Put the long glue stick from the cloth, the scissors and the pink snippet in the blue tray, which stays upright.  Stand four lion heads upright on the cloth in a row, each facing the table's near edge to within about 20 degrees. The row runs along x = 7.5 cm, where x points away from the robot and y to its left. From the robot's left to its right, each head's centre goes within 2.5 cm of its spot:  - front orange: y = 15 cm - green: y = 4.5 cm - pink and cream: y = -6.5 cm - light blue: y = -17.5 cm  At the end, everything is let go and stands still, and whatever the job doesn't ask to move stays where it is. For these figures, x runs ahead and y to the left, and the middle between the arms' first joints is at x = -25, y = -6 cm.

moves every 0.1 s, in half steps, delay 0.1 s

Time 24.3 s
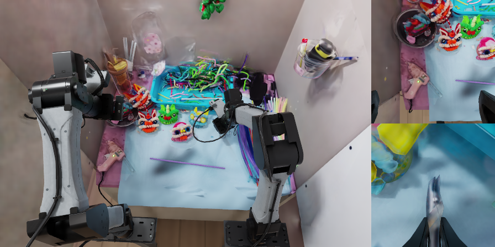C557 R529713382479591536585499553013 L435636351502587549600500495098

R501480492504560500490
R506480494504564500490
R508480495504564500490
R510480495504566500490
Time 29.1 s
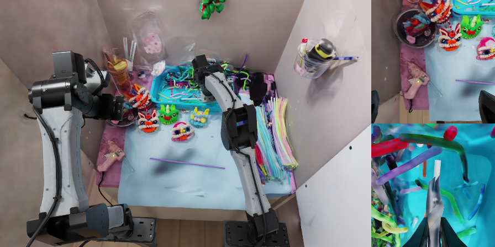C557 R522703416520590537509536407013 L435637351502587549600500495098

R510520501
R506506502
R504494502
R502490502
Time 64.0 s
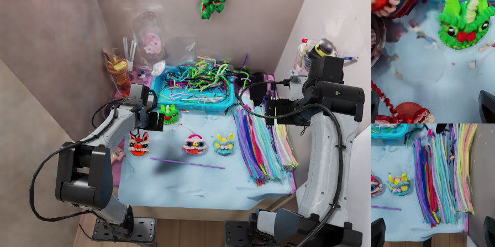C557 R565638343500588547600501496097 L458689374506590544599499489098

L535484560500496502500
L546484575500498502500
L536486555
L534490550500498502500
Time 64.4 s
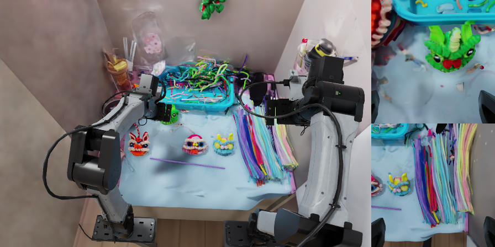C557 R565638343500588547600501496097 L464689384507590544599499487098

L531490544
L534490550
L531492544500498502500
L523492532
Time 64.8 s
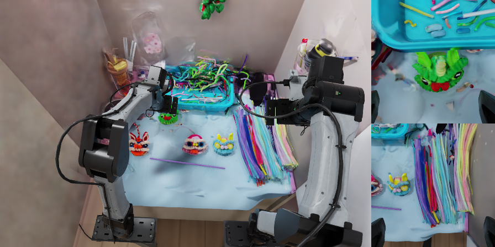C557 R565638343500588547600501496097 L470688392507589544599499486098

L514492521
L509500515
L507506512
L509510511498498504500
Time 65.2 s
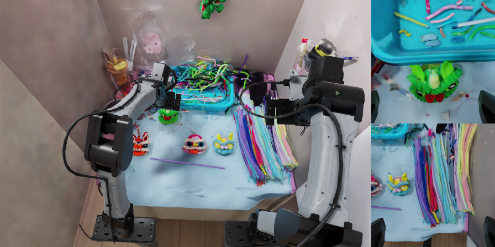C557 R565638343500588547600501496097 L472689396508590544599499486098

L509508513
L509504515
L509504517
L509500517504498502500
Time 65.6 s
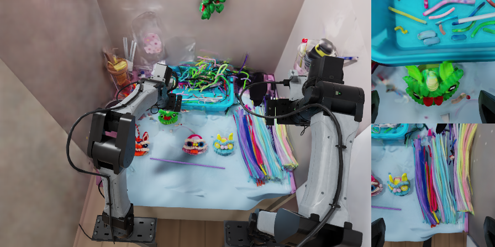C557 R565638343500588547600501496097 L473692396507591542599499485098

L509496517
L507490517506498500500
L507488517506498500500
L505488516506498502500
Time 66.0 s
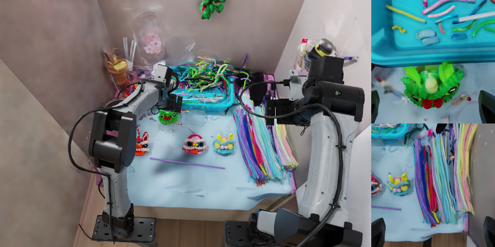C557 R565638343500588547600501496097 L473693396507591541599499485098

L505490514
L502496506
hold
hold
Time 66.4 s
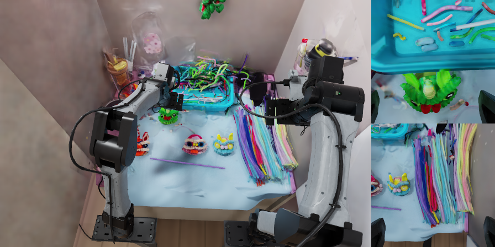C557 R565638343500588547600501496097 L474692398507590544599500485098

hold
hold
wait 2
L502522500
L502544500500498500500
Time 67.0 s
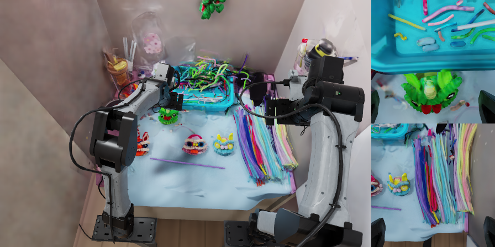C557 R565638343500588547600501496097 L474692398506590544599500486098

L502572498
L499596492
L500574494
L502560498
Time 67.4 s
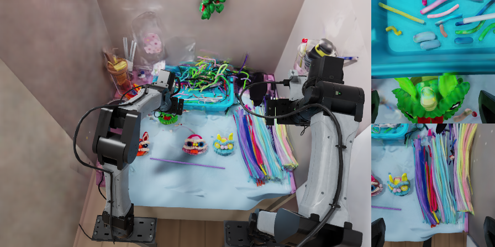C557 R565638343500588547600501496097 L474702398505590543599500487098

L502550502
L502536502
L502530496
L500516494
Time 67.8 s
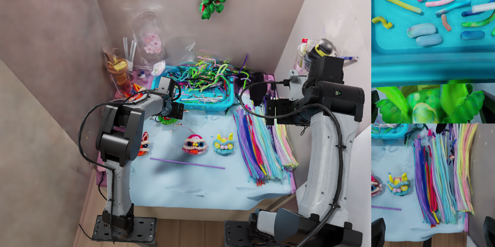C557 R565638343500588547600501496097 L474709399506590544599500487098

L500508494
L499510490498500500495
L499510488496500500495
L499510488496500500494
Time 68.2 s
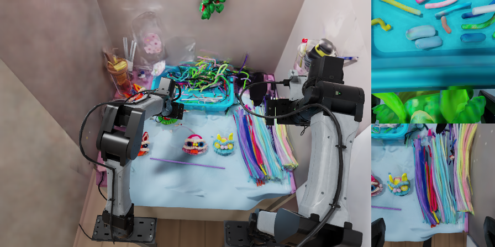C557 R565638343500588547600501496097 L474709399506589545599500487095

L499504492498500500494
L500502494498500500494
L500502494498500500494
L500502494498500500494
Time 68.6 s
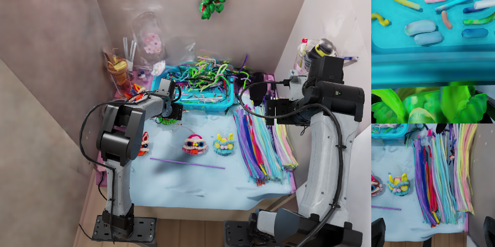C557 R565638343500588547600501496097 L474710399506589545599500487087

L500500496498500500494
L500500496498500500494
L500500496498500500495
L500500496498500500507
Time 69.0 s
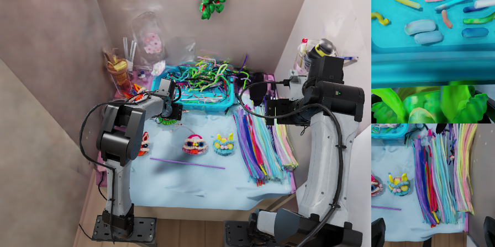C557 R565638343500588547600501496097 L474710399506589544599500487085

L499484482
L498470468
L504460442
L510452425500504500500
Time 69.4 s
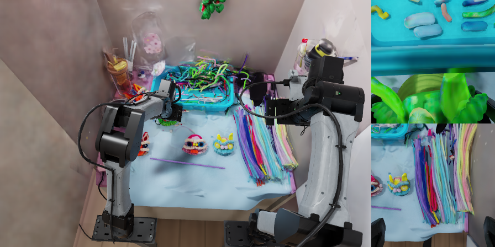C557 R565638343500588547600501496097 L474710395506590543599500487085

L513450435
L518456440508506497500
L520466440510504497500
L519478436508506497500
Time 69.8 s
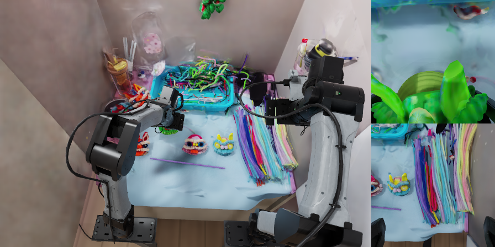C557 R565638343500588547600501496097 L476706381507592540599500483085

L509478439510506497500
L498472448514504497500
L491472457516502495500
L494470480516500495500
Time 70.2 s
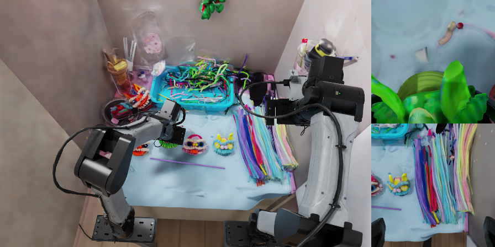C557 R565638343500588547600501496097 L477707366507593537598501479085

L498480494516500495500
L496490500514500495500
L494496496512502497500
L496492502512502497500
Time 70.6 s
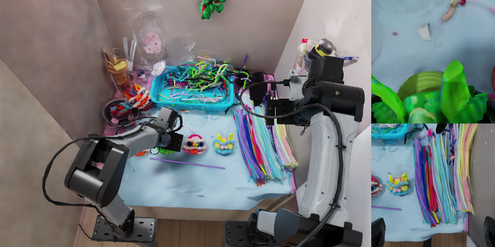C557 R565638343500588547600501496097 L475708360508592538598500479085

L501488514514502495500
L506490522516502495500
L506492524514500495500
L508496523514502495500
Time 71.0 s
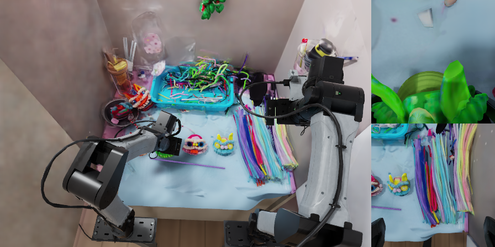C557 R565638343500588547600501496097 L474710358508592538598500479085

L506500522512502497500
L506502520510502497500
L503500518508500497500
L503500518506500500500
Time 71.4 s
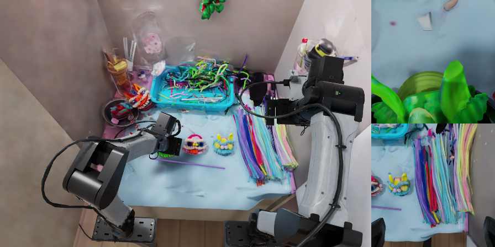C557 R565638343500588547600501496097 L474710359509591541598500479085

L503500516
L503498514
L503498514
L501498514
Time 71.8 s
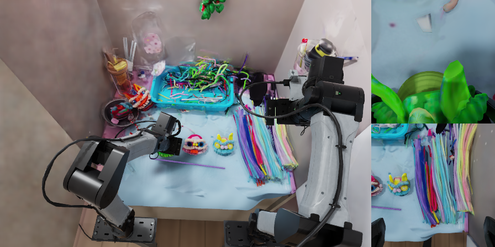C557 R565638343500588547600501496097 L474710360509591541598500479085

L501498512
L501498510
L500498506
L500498504
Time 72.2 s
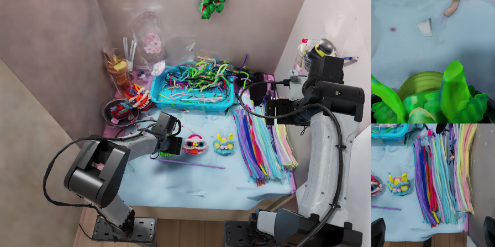C557 R565638343500588547600501496097 L475710361509590543598500479085

L500498504
hold
hold
hold
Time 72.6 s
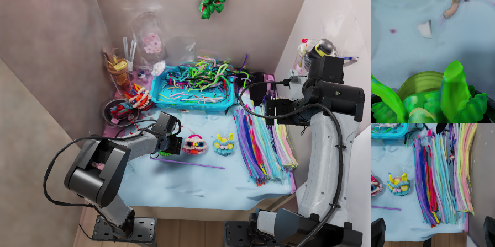C557 R565638343500588547600501496097 L475710361509590543598500479085

hold
hold
L502498500500502498514
L502498500502500498514
L502498500502500498508
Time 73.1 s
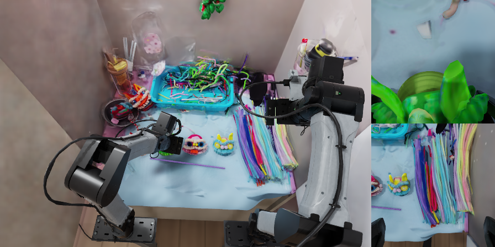C557 R565638343500588547600501496097 L475710361509590543598500478094

hold
hold
hold
L502474498
L502450498
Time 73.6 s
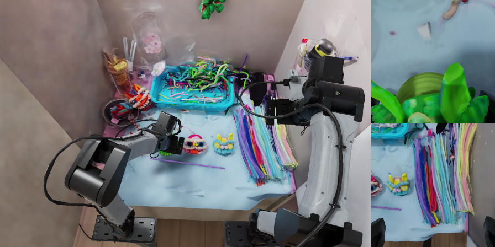C557 R565638343500588547600501496097 L475710361509590543598500478098

L502416498
L502386504
L505402508496506502500
L502434504488510507500
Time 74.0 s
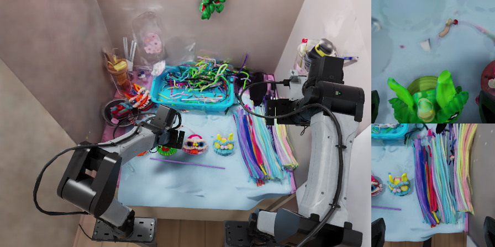C557 R565638343500588547600501496097 L476698364511588546598500478098

L504474496477524514495
L502498494469534520495
L504510500468542523494
L502510504468544525494
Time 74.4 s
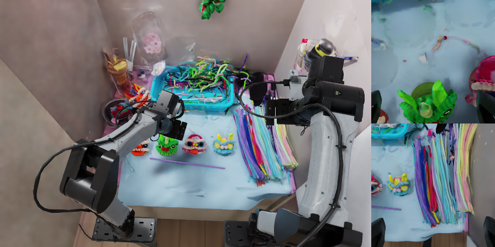C557 R565638343500588547600501496097 L478690367511591541595503468093

L504508506468546523494
L507506508468548523494
L505508508468548523494
L502510506466548523494
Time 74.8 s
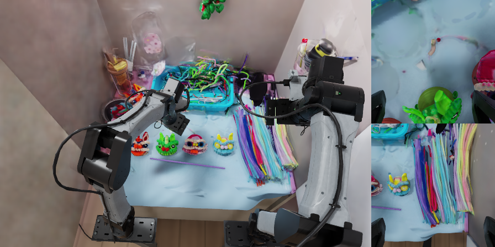C557 R565638343500588547600501496097 L481691373508596528585508447084

L500512502466548523494
L500512498466548525494
L498514494464548525494
L495516492464548525494
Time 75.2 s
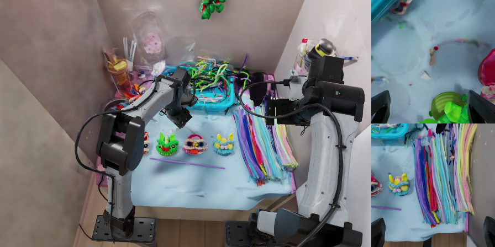C557 R565638343500588547600501496097 L484692379503599516570509429075

L495520486464548525494
L490522481464548527494
L490534481468538523494
L493540483473530520494
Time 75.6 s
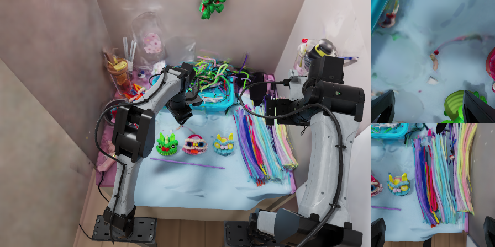C557 R565638343500588547600501496097 L486695383497600505552506415066

L492544481477522516494
L490530481483514511494
L491524483487510509494
L493520485490508507494
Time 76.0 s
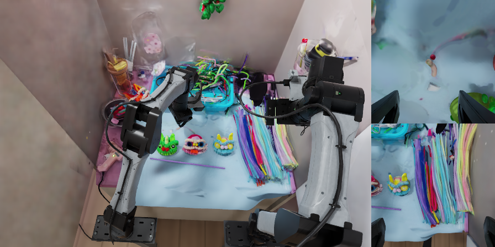C557 R565638343500588547600501496097 L486701382492600499543502410057

L493524485490506507494
L493530485488506507494
L493536483489506509494
L492538481487506509494
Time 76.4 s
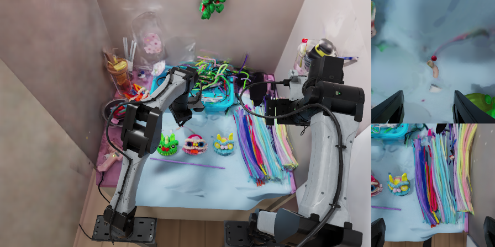C557 R565638343500588547600501496097 L486702383491600499541503409048

L492536481489504509494
L492530481488504507494
L492524481490504507494
L492520481490502505500
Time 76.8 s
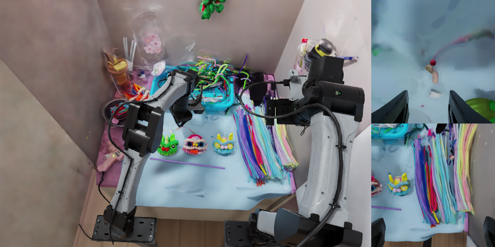C557 R565638343500588547600501496097 L486704383490599498539502408039

L492518481490502505500
L492514481490502505500
L493512483490502505500
L495512482490502505500
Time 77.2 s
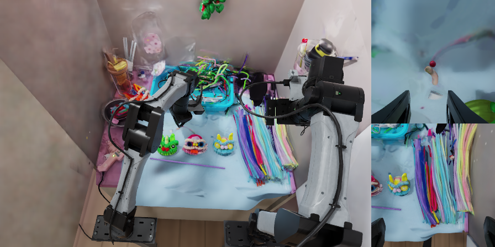C557 R565638343500588547600501496097 L486705383490599498539502408037

L495510482490502505500
L495506486492500505500
L495502490
L498498496
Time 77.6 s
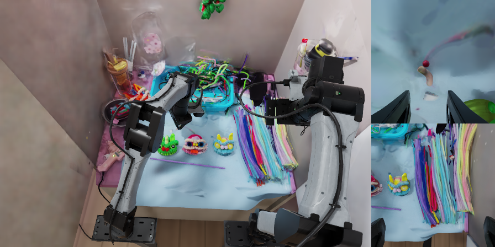C557 R565638343500588547600501496097 L485707381488599494538499408037

hold
hold
L500498504
L500498504
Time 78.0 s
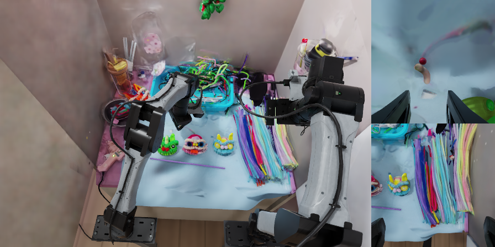C557 R565638343500588547600501496097 L485707380487599493538498408037

L502498504
L502498504
L502498504
L502498504
L502498504
L502498504
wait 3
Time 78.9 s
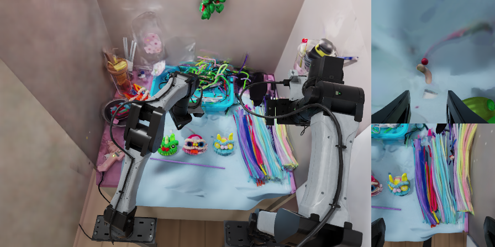C557 R565638343500588547600501496097 L485707380487599494538499408037

hold
L500506502
L502510506
L502512506
L505514508
L505514510
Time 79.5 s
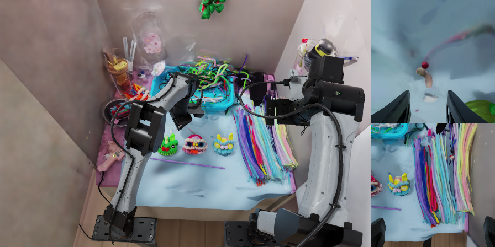C557 R565638343500588547600501496097 L485708381487599493538498408037

L505512512
L505512510
L505514510
L505514508
